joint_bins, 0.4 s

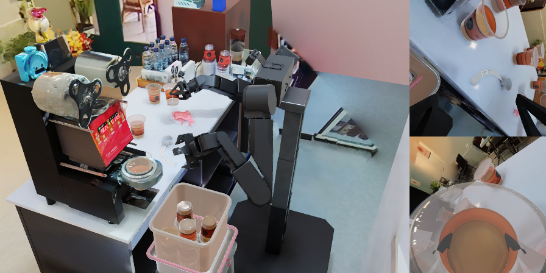R joints -31 21 33 -106 -79 -37 32, 526 -63 156, 74 60 -32, 19 -64 -75, 64. L joints -14 -35 22 142 72 70 -59, 288 350 127, 74 -14 -66, 51 -52 68, 99. Camera -297 1525 1118, 31 -76 -56, -93 -38 0

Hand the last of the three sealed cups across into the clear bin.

137 106 114 118 112 117 130 59 157 161 124 134 131 130 125 255
